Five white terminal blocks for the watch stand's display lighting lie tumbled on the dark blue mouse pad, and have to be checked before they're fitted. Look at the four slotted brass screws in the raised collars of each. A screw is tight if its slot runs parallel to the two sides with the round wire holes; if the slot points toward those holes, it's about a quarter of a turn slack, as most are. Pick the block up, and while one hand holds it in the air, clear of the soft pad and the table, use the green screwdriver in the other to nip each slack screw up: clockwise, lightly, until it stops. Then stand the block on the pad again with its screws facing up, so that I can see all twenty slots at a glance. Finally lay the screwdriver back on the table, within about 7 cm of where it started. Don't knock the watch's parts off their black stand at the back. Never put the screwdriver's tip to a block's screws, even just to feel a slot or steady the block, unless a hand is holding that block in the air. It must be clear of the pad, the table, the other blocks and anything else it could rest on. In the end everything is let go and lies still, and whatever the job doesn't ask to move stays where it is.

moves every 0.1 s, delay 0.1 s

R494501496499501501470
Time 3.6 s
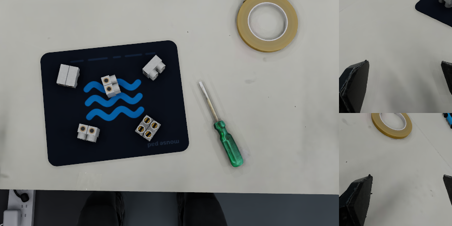C582 R589660285456555571561460568080e580633215 L422671276541555573578521441080e429640202

R488502493498503502470
R476502488496505504483
R468500486496507505500
R470499488497507505500
R469497488497507505500
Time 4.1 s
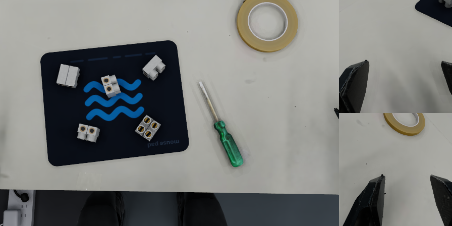C582 R582663279459560569566467567051e580633205 L422671276541555573578521441080e429640202

R468499485496508505500
R464502481495509506500
R475500488497506504500
R475501487496506504500
R473503484495508504500
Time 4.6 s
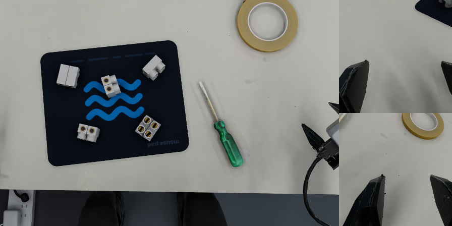C582 R568664272463562569575476561051e576632194 L422671276541555573578521441080e429640202

R466506478493509506500
R475503485495506504500
R475504484495506504500
R471507481494507505500
R465509477492508506500
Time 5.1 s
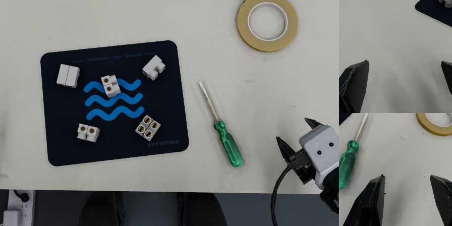C582 R556666264467565568583486554051e574632188 L422671276541555573578521441080e429640202

R473507482494506504500
R476506483494505504500e502488493
R479506484495505504500e516466498
R477505485495504505500
R478502489497505506500
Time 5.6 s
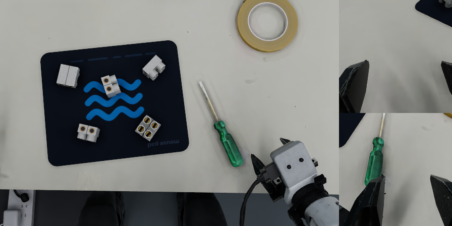C582 R547669257470570564587492549051e575626187 L422671276541555573578521441080e429640202

R482501492498505506500
R484500493498504506500
R487500494499504505500
R488501493498503504500
R489501492498503504500
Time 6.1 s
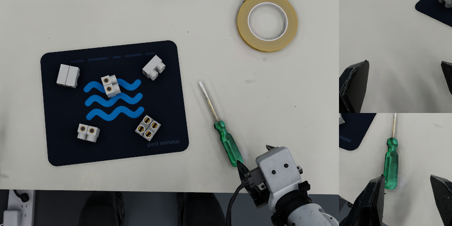C582 R543669256471571564589496546051e581614194 L422671276541555573578521441080e429640202

R489501492498503504500
R490501492498503504500
R492500494498503503500
R494499496499502503500e501496506
R496499496499502503500e500500499
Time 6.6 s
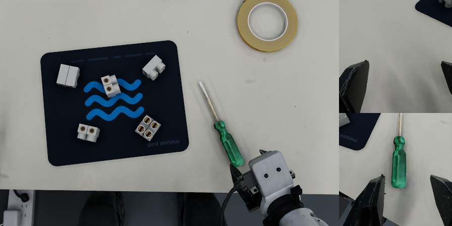C582 R540670254471571564590497544051e583609201 L422671276541555573578521441080e429640202

R497500496499502503500
R496500497
R496500497
R497499497
R497499498
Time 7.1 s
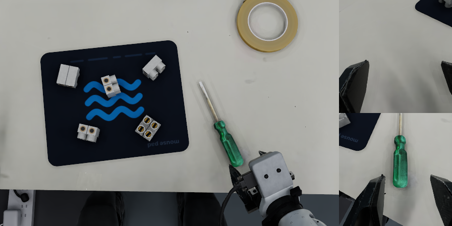C582 R540670253471572564591499542051e583609201 L422671276541555573578521441080e429640202

R497498499
R496498500
R497498499
R496498499
R497498500
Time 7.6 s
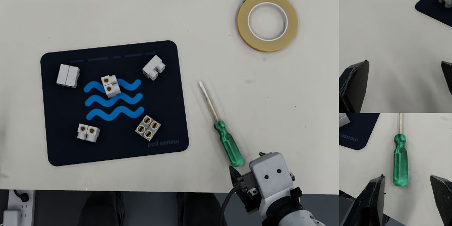C582 R540670253471572563591500542051e583610201 L422671276541555573578521441080e429640202

R497498500
R492507506
R488515512501501501500
R492518507
R501527499493503497500
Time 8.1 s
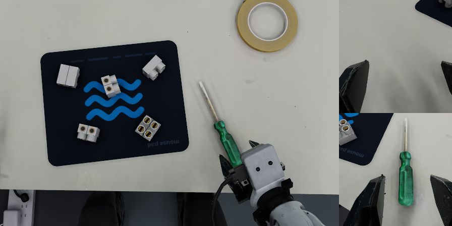C582 R534670258466566567590502543051e584617203 L422671276541555573578521441080e429640202

R508528502494502495500
R509525507496503495500
R511524505496503495500
R511521505497503495500
R511519505497502495500
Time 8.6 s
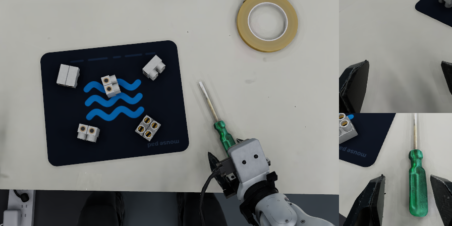C582 R532676259466568565590504543051e582626205 L422671276541555573578521441080e429640202

R511517506498502495500e500506508
R511517507498502495500
R511517506498503496500
R511515504498503496500
R512513503498503496500
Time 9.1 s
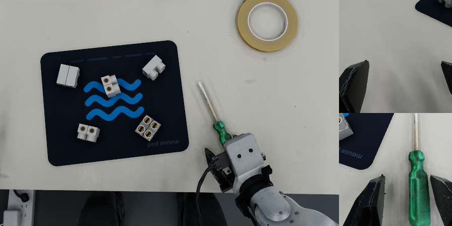C582 R531678261466569564590504543051e582629207 L422671276541555573578521441080e429640202

R513510503499502495500
R513509503499503495500
R512509503499502495500
R512509503499502496500
R509507502499502497500
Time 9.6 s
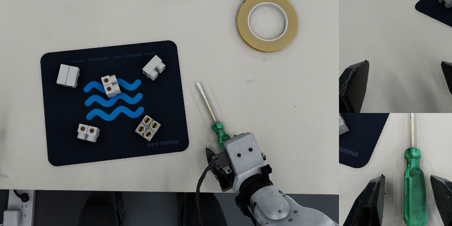C582 R532680262469570564591502542051e581630207 L422671276541555573578521441080e429640202

R506503501
R503501501
R502501501
hold
hold
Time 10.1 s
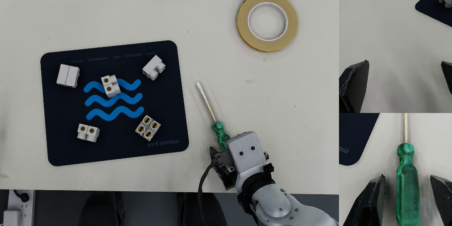C582 R534681262471571564591501541051e581630207 L422671276541555573578521441080e429640202

hold
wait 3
R500500499500500500460 L500500500500500500460
R500500500500500500460 L500500500500500500460
R500500500500500500465 L500500500500500500467
R500500499500500500478 L500500500500500500486
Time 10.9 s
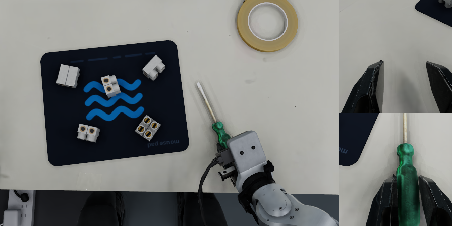C582 R534681262471571564591501541024e581630207 L422671276541555573578521441037e429640202

R500500500500500500478 L500500500500500500495
R500500500500500500478
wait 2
R500496500 L503499501501501501500
R500492500 L507499501502502503500
R496484502499499502490 L515497503504505506500
